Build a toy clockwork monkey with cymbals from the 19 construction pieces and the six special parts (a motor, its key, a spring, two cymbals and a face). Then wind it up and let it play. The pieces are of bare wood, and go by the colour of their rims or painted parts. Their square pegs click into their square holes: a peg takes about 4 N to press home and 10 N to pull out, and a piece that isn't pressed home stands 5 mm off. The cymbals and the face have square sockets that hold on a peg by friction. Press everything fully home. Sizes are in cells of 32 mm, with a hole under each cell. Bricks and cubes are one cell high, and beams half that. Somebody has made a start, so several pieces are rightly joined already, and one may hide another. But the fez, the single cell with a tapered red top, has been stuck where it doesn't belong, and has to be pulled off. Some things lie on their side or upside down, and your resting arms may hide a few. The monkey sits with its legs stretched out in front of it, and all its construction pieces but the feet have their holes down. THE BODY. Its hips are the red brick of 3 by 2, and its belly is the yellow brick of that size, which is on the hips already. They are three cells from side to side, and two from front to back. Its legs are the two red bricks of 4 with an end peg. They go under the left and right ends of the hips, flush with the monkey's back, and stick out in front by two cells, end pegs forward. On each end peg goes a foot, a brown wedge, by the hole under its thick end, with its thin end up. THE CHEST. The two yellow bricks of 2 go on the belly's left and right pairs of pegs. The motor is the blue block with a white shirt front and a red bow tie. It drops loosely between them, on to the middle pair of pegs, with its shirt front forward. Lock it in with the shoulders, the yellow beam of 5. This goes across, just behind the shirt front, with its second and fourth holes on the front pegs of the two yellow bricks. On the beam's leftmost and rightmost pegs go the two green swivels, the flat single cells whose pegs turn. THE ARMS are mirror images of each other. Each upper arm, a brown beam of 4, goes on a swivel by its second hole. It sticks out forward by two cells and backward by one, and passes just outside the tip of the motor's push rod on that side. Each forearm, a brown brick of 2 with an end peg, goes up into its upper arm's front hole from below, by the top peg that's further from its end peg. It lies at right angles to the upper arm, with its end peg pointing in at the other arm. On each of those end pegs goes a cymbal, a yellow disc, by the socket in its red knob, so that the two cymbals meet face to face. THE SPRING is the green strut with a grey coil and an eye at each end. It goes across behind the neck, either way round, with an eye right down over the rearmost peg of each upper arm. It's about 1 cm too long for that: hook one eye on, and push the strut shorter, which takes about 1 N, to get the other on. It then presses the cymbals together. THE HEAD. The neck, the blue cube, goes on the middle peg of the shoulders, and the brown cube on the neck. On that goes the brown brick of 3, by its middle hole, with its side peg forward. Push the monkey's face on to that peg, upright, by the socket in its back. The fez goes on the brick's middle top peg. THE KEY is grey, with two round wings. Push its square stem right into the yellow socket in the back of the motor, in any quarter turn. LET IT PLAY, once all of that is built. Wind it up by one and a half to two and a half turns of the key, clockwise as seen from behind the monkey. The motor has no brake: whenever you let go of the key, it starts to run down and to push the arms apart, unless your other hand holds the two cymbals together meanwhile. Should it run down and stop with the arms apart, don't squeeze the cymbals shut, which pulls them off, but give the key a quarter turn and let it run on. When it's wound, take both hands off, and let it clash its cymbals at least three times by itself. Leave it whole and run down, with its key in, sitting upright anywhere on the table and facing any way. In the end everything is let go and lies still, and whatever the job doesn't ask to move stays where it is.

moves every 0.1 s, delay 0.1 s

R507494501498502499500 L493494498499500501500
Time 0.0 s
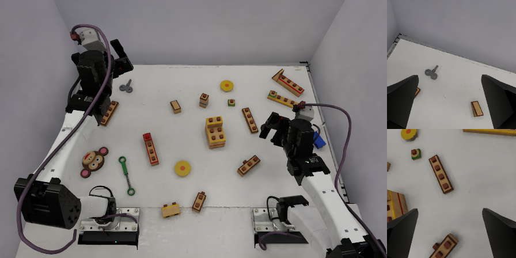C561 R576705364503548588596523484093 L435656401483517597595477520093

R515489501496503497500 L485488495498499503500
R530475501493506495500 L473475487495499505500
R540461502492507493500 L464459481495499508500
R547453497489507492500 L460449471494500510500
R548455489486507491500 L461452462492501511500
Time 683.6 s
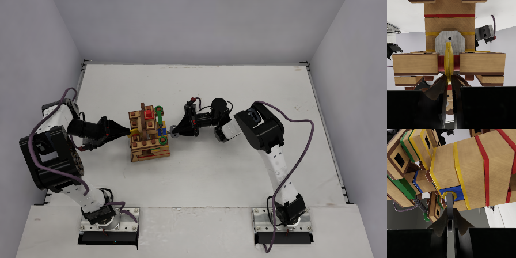C561 R484715366402500481505596474006 L444705360575565513484500599008

R499500505
R499500504
R499500504
R499500504
R499500504
R499500504
R499500504
R499500504
R499500503
R499500503
R499500503
R499500503
R499500503
R499500503
R499500503500502500540
R499500503500502500540
R500500500500500500540
R505499486501492501540
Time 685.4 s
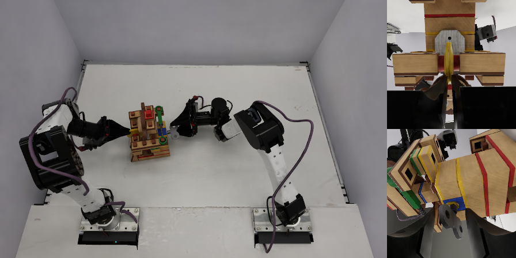C561 R482716372400501491503596473045 L444705360575565513484500599008

R505499480501489501539
R505499480501489501525
R505499481501489501500
R505499482501490501500
R504499484501492500500
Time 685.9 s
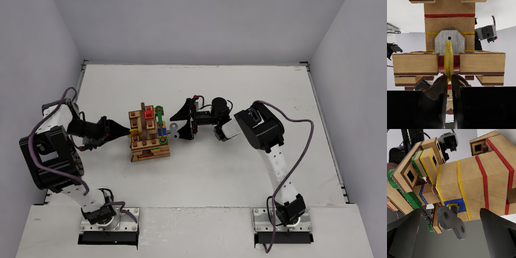C561 R483716371401501490503596474086 L444705360575565513484500599008

R503500488500494500500
R502500491510496501500
R502500494521498503500
R501500497539499506500
R500498499553500509500
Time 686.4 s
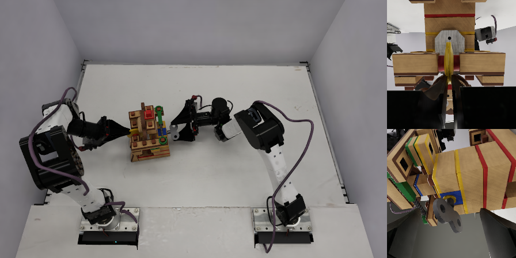C561 R484717368401500484502599487086 L444705360575565513484500599008

R500495500563501511500
R499490501569501512500
R499486502573501513500
R498486504575501513500
R498489504575502513500
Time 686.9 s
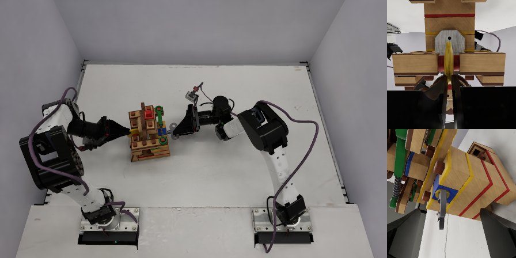C561 R485718367401500483490582557086 L444705360575565513484500599008

R498492503574502513500
R497493503574502512500
R496491504574502513500
R495487506576502514500
R495486508576502514500
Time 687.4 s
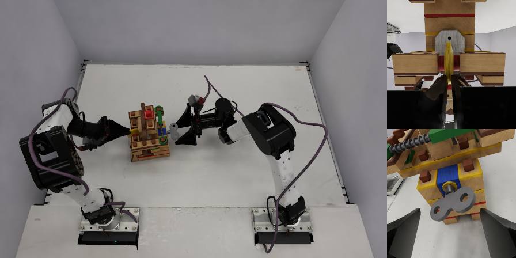C561 R485720365402501481482513597086 L444705360575565513484500599008

R496485509576503515500
R496484509577503515500
R497483508577503515500
R496481508577503515500
R496480507577503515500
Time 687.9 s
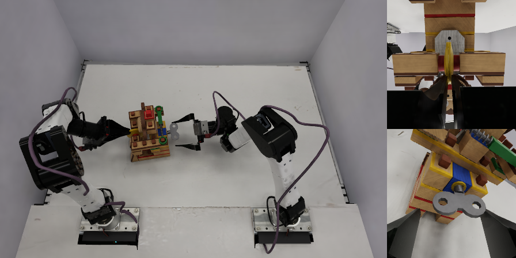C561 R485721367401502483486435575086 L444705360575565513484500599008

R496481504577502515500
R497486503576502514500
R498493503574502513500
R499499503563503511500
R499500502554503509500
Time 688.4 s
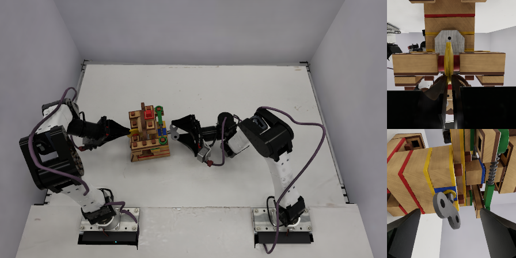C561 R484717367402500482499400505086 L444705360575565513484500599008

R499498502537503506500
R498496503523503504500
R498496504513503502500
R498499504506503501500
R498500505503503500500
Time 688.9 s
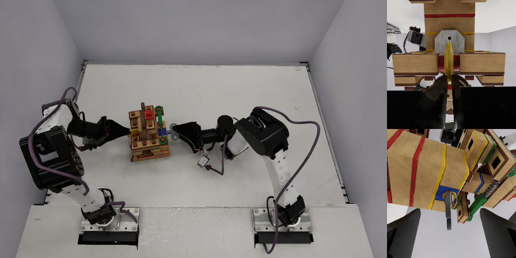C561 R485716367402500482506405468086 L444705360575565513484500599008

R498501505
R497502504
R498502503
R498502502
R498502502
